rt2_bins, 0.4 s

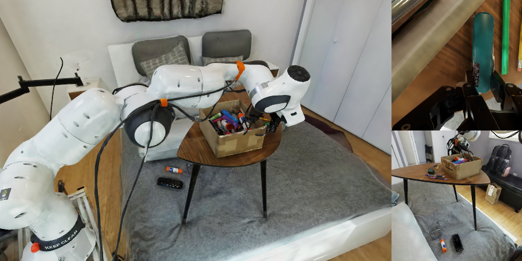R 842 -119 26, 33 32 -89, 81 39 44, 20. Camera 138 -533 552, 47 66 -58, 81 -58 -1

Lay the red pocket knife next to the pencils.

0 128 128 128 128 127 129 255
